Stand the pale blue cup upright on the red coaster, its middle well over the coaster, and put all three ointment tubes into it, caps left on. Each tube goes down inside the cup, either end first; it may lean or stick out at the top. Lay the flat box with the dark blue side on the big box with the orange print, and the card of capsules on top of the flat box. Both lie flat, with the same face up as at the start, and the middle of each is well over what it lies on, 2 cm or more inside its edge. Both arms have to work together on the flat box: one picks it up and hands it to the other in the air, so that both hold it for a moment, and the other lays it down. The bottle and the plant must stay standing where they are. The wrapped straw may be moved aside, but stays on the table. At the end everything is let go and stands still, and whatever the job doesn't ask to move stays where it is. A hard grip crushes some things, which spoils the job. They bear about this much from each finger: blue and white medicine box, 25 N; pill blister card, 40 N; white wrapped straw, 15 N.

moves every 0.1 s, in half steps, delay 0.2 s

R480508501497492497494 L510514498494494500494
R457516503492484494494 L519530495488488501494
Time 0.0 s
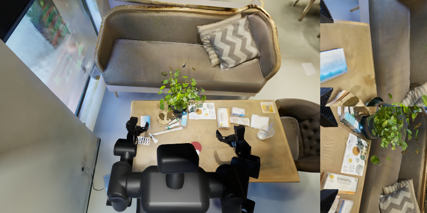C562 R601791366481557580597499523108e593780242 L461828394514558580599500483109e448788262

R423532497482466486483 L539550492475478500483
R398540495478452479485 L548566488465468501485e561508563
R389540487475442475478 L550550495473476499489e529504559
R393542476473440476484 L533534500484488500495
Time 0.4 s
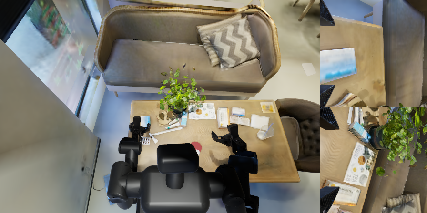C562 R590795365473565571592495539099e602777246 L465836392502569572600500497099e455789266

R399540468473440476478 L513518501492494500500
R401538461473440476485 L511506501
R405538452473442474477 L502498501e471500507
R406538446475442473483 Le462500505
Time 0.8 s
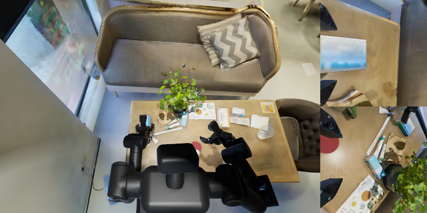C562 R568804359461581543567493574075e622768264 L470842391496576564600500506090e459789273

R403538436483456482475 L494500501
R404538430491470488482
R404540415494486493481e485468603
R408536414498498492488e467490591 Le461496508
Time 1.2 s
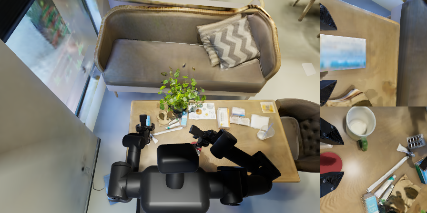C562 R549813346462591516537499593050e628760287 L470842391497577564600499506090e455789274

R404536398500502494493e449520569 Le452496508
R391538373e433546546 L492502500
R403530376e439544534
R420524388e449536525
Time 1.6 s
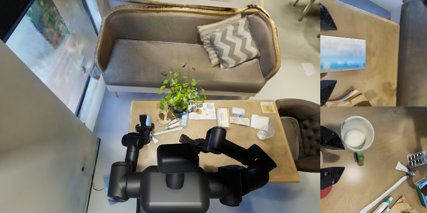C562 R537820335464592514534499594035e624760296 L470842391496576564600500506090e451789274

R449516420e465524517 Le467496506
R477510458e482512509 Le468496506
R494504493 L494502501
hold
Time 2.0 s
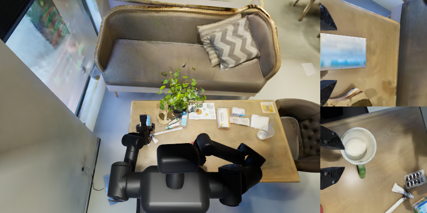C562 R525824320465593513534500594035e618765299 L470842391497577564600499506090e449789275

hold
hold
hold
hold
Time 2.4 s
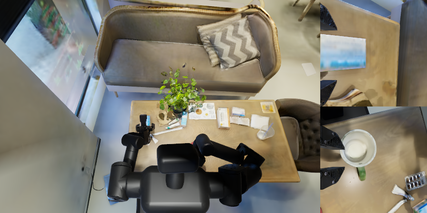C562 R525824319465593513534500594035e617765300 L470842391497577564600500506090e447789275

hold
hold
hold
R488496503500488500500
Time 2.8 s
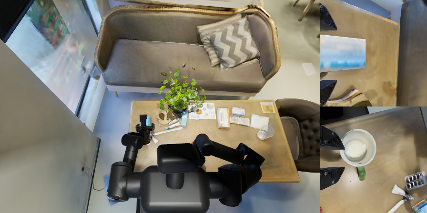C562 R525824320465593513534500594035e617765301 L470842391496577564600500506090e447788275

R479492505500476500500
R466486511500458500500e481464573
R458486513500444500500e491424601
R459486519504436501500
R460492514504432499500e486380607
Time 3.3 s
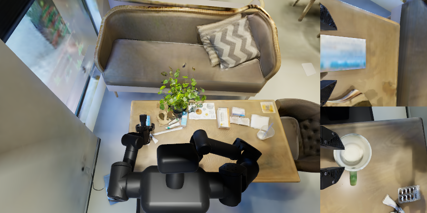C562 R520823320463593503513502599035e614761309 L470842391496577564600500506090e447788275

R466500513503430497500e471384596
R472508520505436497500
R479512516503452495500
R483512513503468495500
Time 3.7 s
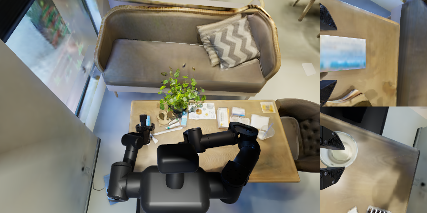C562 R509822322463592487467501595035e610742328 L470842391496577564600500506090e447788275

R490506509501484498500
R499504502
hold
hold
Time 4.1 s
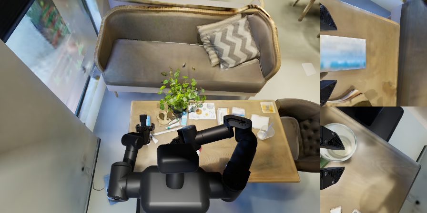C562 R506823324468593481449500586035e604734335 L470842391496577564600500506090e447788275

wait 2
R501516496 L498512500
R500534492 L495522503
R502548491 L496534507
R502552491 L497536513e473494517
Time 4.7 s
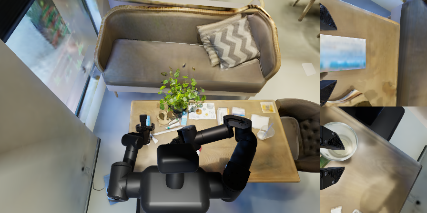C562 R506825325468593481449500586035e604735334 L470844392496576564600499506090e446788276

R503540495 L501530510e470494520
R502528493 L496520507
R500514498500500500492 L503510503500502500492
R499506496500500500492 L502504501500500500492
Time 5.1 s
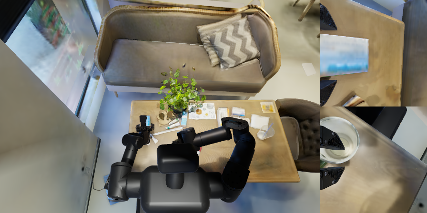C562 R507834324468593481449500586035e603738334 L469850394496577564600500506090e443788278

R500502498500500500483 L500500500500500500483
R499500496500500500483 L500500500500500500483e487496505
R499500496500500500484 L500498500500500500483e489496505
R500500498498500500487 L498500500500500502487
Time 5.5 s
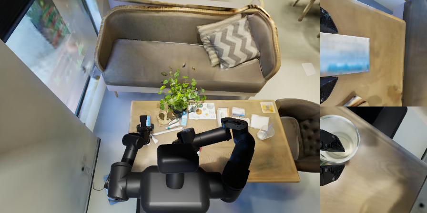C562 R506835324468593481449500586023e602739334 L470851394497577564600499506078e442787278

R500500498498500500490 L500500500500500500492
R500500500500502500491 L500500500500500500494
R500500500500502500495 L500500500500500500494
R502502500500500500495 L500502498500500500494
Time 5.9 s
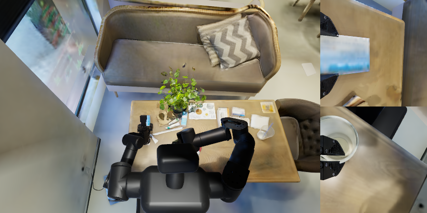C562 R506835323468593481449500586012e602739334 L470850394496576564600500506068e441787279

R502502500500500500495 L500502500500500500504
hold
hold
R500484500500500500489 L500480498
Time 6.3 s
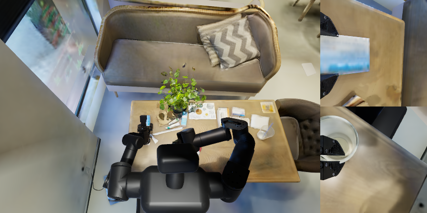C562 R506835324468593481449500586012e603739333 L470850394496576565600500506068e441787279

R500470502 L500458498
R506460523 L509424496502528500500
R513458544 L518404491502554500500e403464525
R536466576 L525408483505564503500
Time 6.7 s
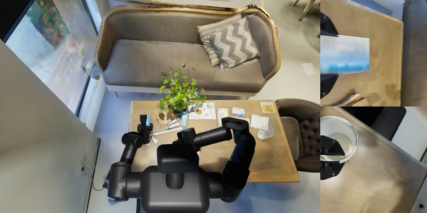C562 R507832323468593480449501586011e604737333 L471846392499577563600499501068e438786280

R551474596 L545426474504566501500
R574486613 L564454459502568501500
R582492611e550480471 L565464463502568501500
R597498605e551490464 L567474464502568501500
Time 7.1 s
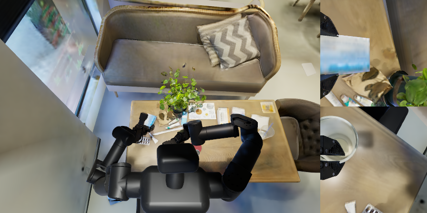C562 R515826337468592480449501586011e611730332 L478831387528577557591499458068e419777285

R599500597 L566478469504566501500
R609504573 L570484466502568501500
R616504559 L572486465502568501500
R606504520 L571488470502566501500
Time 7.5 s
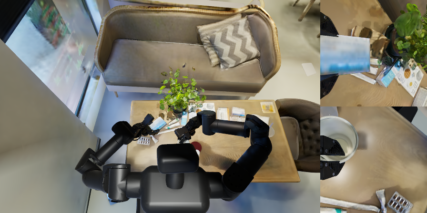C562 R534826355468592480448500586011e620727325 L493827379552576538560499420068e408765295

R591504493e550502444 L575490469502566501500
R556512476e536508454 L580488467502566501500
R526518473 L586488466502566500500
R504522483 L569490472502550500500
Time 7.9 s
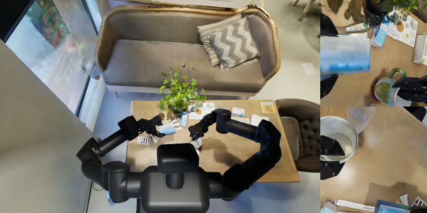C562 R554828358468593481449500586011e629726317 L507825371564577510516499401068e409759307

R502526493 L551494481502534500500
R498516500500500500517 L527496491500516500500
R498504500500500500517 L512496497
R497498503500500500515
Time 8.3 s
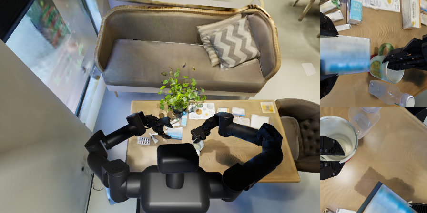C562 R556833355468593481450500586012e631728314 L519824366564576490485500401068e416758317

R499498502500500500507 L504496499
R499476502 L504496499
R499454502 L504496499
R490424511502516508520
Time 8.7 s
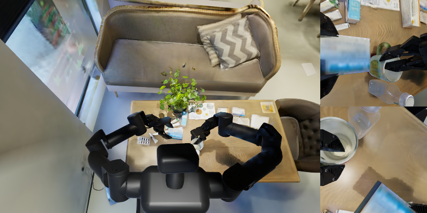C562 R556833355468593480450501586027e631728313 L520824366564576489484499401068e417758318

R481408513500532516520
R462428520500548523540
R443454527499558527531
R435480521497558528539e509524477
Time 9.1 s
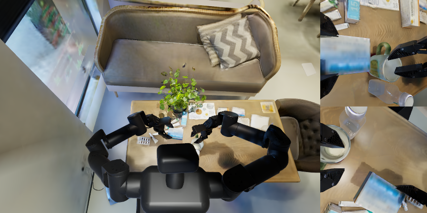C562 R553819356458590486465499594046e635725308 L520823366564576489484499401068e417758318

R435492519494556526526e502532483
R441496513493544522516
R453494510496532516506
R472494505500514506500
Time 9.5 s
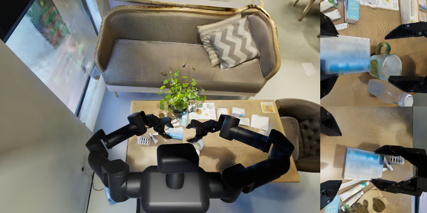C562 R541815362440580505507498600086e637727304 L520823365564576489484499401068e417758318

R489496499
R496498501
hold
hold
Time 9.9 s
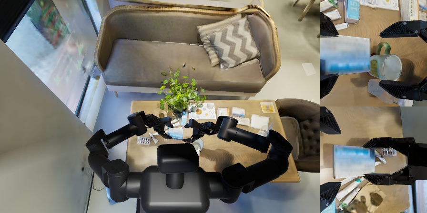C562 R536814363437577511517500599090e636729305 L520823365564576489484499401068e417758318

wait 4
R484514504
R467528508500498502500
R462538505
R466544503
R475534500
R484524500
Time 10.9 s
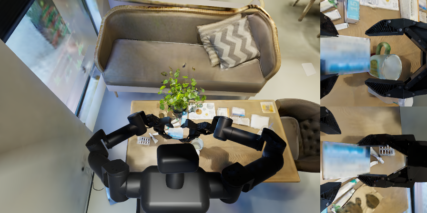C562 R530819364436576511516499599090e633733309 L520823365564576489484499401068e417758318

R494512501500500498495
R500506500498500499495
R502502501500500500495
R502502501500500500490
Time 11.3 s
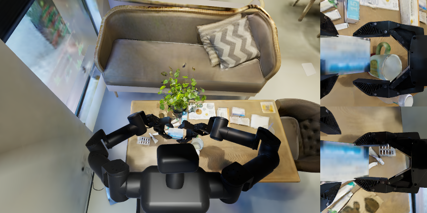C562 R527823364436577510515500599088e630736312 L520823365564576489484499401068e417758318

R502502501500500500490
R502502501500500500490
R502500500500500500490
R500500500500500500490
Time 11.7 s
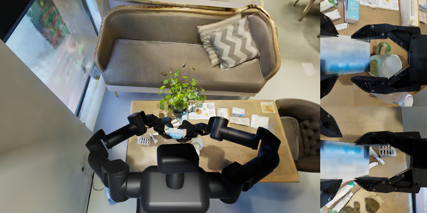C562 R527823365436577510515500599078e630736312 L520823365564576489484499401068e417758318

R500500500500500500490
R500500500500500500490
R500500500500500500492
R500500500500500500494
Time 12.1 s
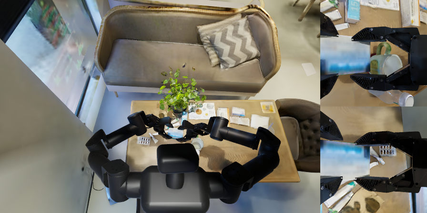C562 R527823365436577510515500599069e630736312 L520823366563577489484499401068e417758318

R500500500500500500495
R500500500500500500495 L500500500500500500523
R500500500500500500505 L500500500500500500523
L500500500500500500518
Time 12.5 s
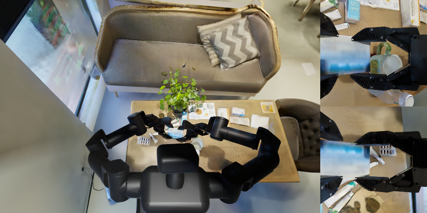C562 R527823365436577510515500599068e630736312 L520823365563577489484499401070e417758318

L500502500500500500507
R520500497 L476492504
R542500494 L452484508
R573492504500516500500 L407490515
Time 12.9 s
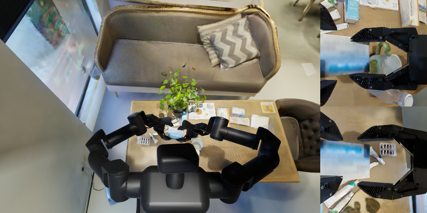C562 R528823364436576510515500599068e631735311 L520823365564576489483500401090e416757317

R591482516500530500500 L380498514
R610476536500544500500 L363534506500494502492
R618474551500552500500 L363562496499492502492
R625486555500560500500 L362580485497494503490
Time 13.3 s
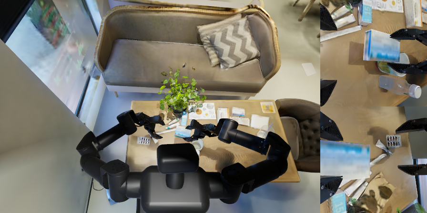C562 R543821367438576519530500596068e637731302 L502821367564576489483501402090e407752311

R625496555500562500500 L365584487499494502493
R625512553500564498500 L368582486499494502495
R628518556500566498500e507504471 L370580485499494504500
R624526549500566500500e503512479 L400560488499496504500
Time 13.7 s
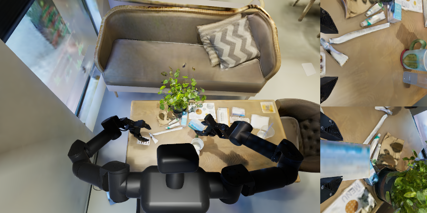C562 R568819378452576543567500574068e642726292 L477835365565575491485501401080e399750302

R626532549500566500500 L427542490
R624540543498562499500 L462520497
R624536549500560500500 L483512498
R617534547500554500500 L498504499
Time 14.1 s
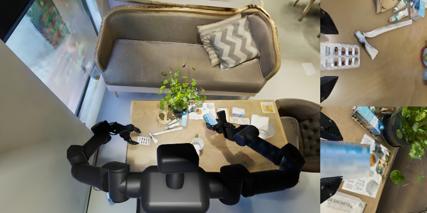C562 R593824389478576560594500535068e643727289 L460845364564576492487501401079e398751299

R612532544500548500500 L496504499
R581520535500534500500 L496504499
R558512525500522498500 L496504499
R528504513500510500500
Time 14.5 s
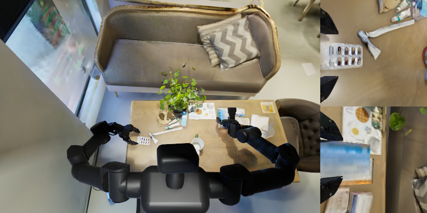C562 R616830398501577564600500499068e641731292 L459845364564576492487501401079e399751299

R510500508
hold
hold
hold
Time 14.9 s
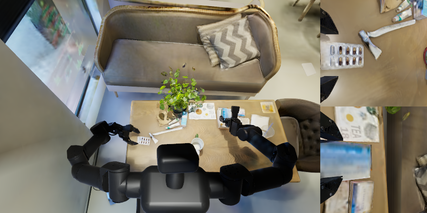C562 R621831400505577564600500492068e640733293 L459846363564577492487500401079e399751299

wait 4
R498508499 L503510497
R498518499 L509520494500502500500
R499526496 L511528495
R500530494 L512530497
R501524496 L509524496
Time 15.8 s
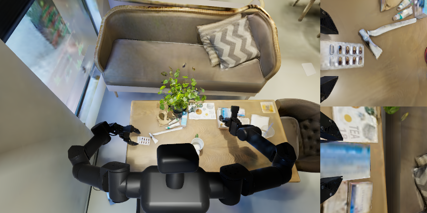C562 R621832401505576565600500492068e640734294 L460848363564577492487501401079e400752300

R499520494 L507518496
R501512496500498498518 L501510498498500500474
R501508496500498498518 L501504496498500500474
R501504496498500500515 L500502498500500500479
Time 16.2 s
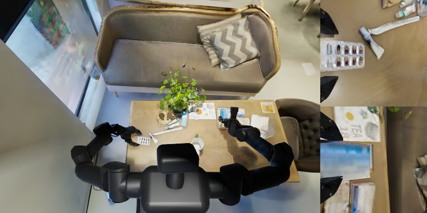C562 R621836401505576565600500492070e639736295 L461852363564577492487500401076e402755301

R501504496498500500506 L500502500500500500492
R501504496 L500502498500500500494
R501502498 L500504498500500500494
L500504498500500500494
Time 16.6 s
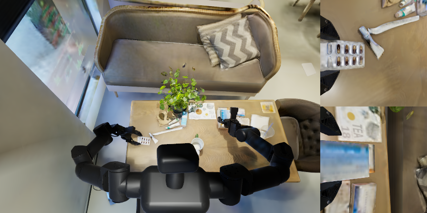C562 R621836401505576564600500492086e639736295 L462852363564576491486500401059e402755301

L498502499500500500504
hold
hold
hold
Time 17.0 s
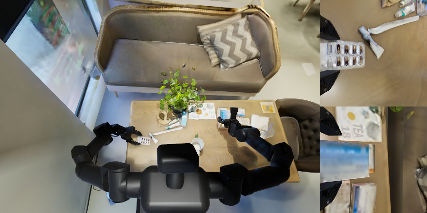C562 R621837401505577564600500492086e639735294 L462852363564576491486500401059e402755300

hold
R499482490 L500482498500500500490
R499462480 L500462498
R482442470502488500500 L521440503
R464430466502478500500 L545430507
R427440457500462502500 L587428511
R396452454502450501500 L613436513502504500490
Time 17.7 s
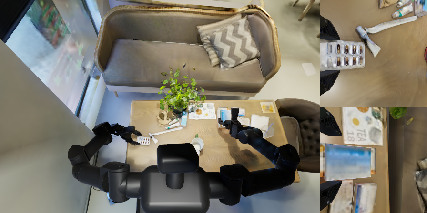C562 R619830395502577564600499498086e642730290 L463846361563577491487499401059e399752299

R378468450502442500500 L635442513503506497490
R374480451500438500500 L638448515503506495504
R373486454499436502494 L635454511503504495500
R373486456500434502494 L635456511503504497490
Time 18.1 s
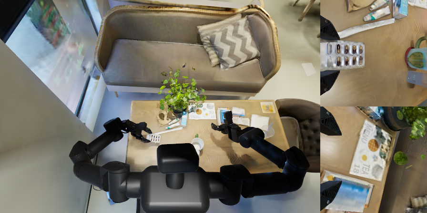C562 R598822385478577560594499535086e644724285 L484836363563577490486498401059e402752303

R371488456500434500493 L628456507503504497490
R369490455500434500500 L622452508503504497490
R367486457502436501500e484540533 L588460506501504498504e551524530
R367486457500438502500e479548538 L566466506e538518519
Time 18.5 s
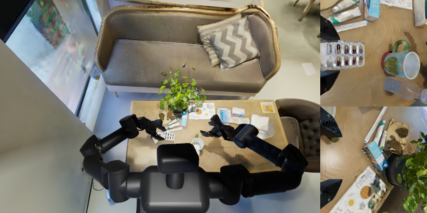C562 R572820376453577543567500574080e643726287 L509830365563577490485499401059e411758311

R371488456499446504500 L530480505501500498490
R378486457500450502500 L513486503
R410486469502464501500 L503490505
R435488481500478502500 L503490503501502498504
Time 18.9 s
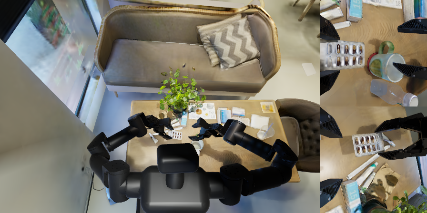C562 R547818366439577519531500595079e639733295 L520826365563577489484499401059e418761315

R471494491500490500500 L503490503501502498490
R487496499 L501490504501500498493
L501492504502500500493
L500494502500500500493
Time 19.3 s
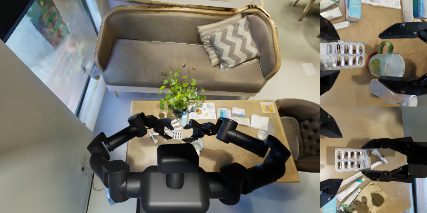C562 R537817363437577511517500599079e636737301 L520826365564576489483500401059e418761315

hold
hold
hold
R483512504
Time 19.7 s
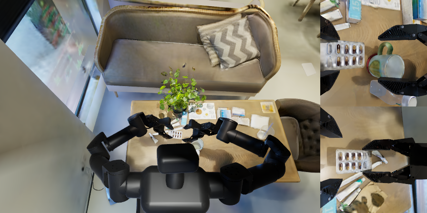C562 R536817363437577511517500599079e635737301 L520825366564577489484500401059e418761315

R467528508500498500500
R460538506
R464542503
R475534498
R483526498
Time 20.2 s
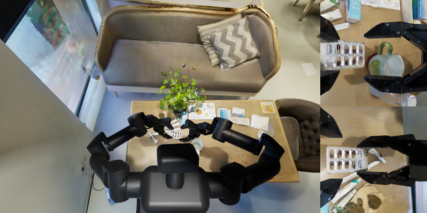C562 R530821365437577511516499599079e632741305 L520825366564576489484500401059e418761315

R494514500500500500492
R498506499500500500492
R500502500500500500484
R502502500498500500484
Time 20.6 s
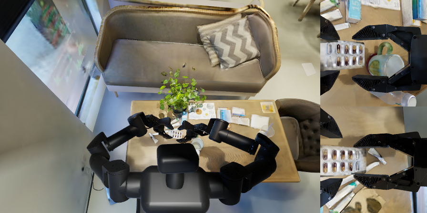C562 R527825365437577510515500599075e629744307 L520825366564576489484500401059e418761315

R502502500498500500484
R500502500500500500488
R500500500500500500492
R500500500500500500493
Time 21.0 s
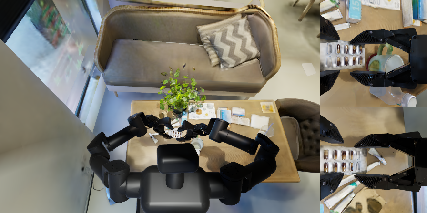C562 R528826365437577510515500599059e629744307 L520825366564576489484500401059e418761315

R500500500500500500493 L500500500502500500519
L500500500502500500519
L500500500500500500516
L496504501500500500506
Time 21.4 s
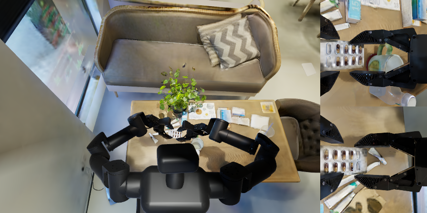C562 R528826365437577510515500599059e629744307 L520825366564576489484500401066e418761315

R520500497 L474496504
R542500494 L454486507
R577496503500518500490 L445482510518528499494
R597488515500532500490 L451482508538558496494
